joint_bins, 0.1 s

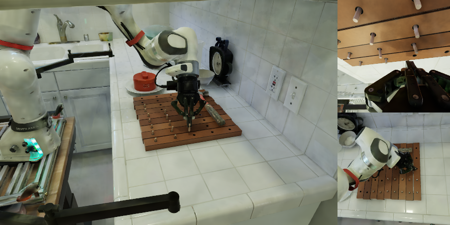R joints 25 23 -32 -117 -34 128 119, 560 -181 61, -12 -61 -79, 98 -19 0, 4. Camera 344 -796 500, 19 83 -52, 97 -23 0

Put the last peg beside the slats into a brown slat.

128 128 128 128 128 128 128 1
